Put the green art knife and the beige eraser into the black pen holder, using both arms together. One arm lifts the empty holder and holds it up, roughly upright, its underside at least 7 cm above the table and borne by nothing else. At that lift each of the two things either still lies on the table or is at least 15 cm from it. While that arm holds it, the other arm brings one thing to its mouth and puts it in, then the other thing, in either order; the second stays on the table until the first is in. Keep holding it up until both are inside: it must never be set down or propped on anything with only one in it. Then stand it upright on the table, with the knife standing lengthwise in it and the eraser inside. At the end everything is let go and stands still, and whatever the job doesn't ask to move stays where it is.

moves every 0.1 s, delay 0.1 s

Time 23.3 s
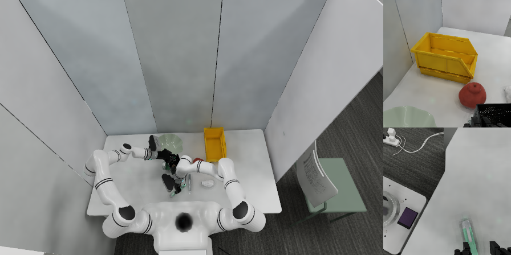C556 R470830359479597491449497586032e537738350 L472797402570567525534500406004e397704345

R498503497500493498500
R497502497500495499500
R499504499500495498500
R498504498500496499500e490492501
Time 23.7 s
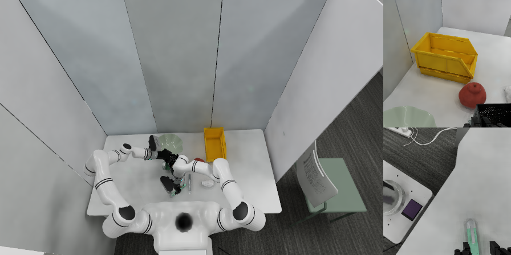C556 R470832358483598489440499580032e531737349 L472797402570567525534500406004e397704345

R498503497500497500500e493493501
R497503501500498500500
R499503502
R497501499
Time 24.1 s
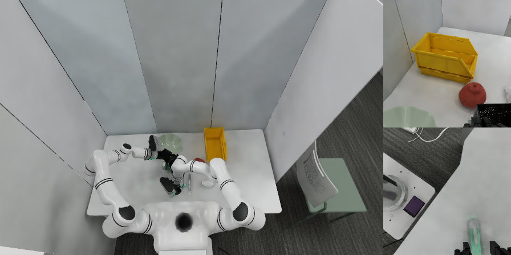C556 R470834358486598488437500578032e528735349 L472797402570567525534500406004e397704345

R498499499
hold
hold
hold
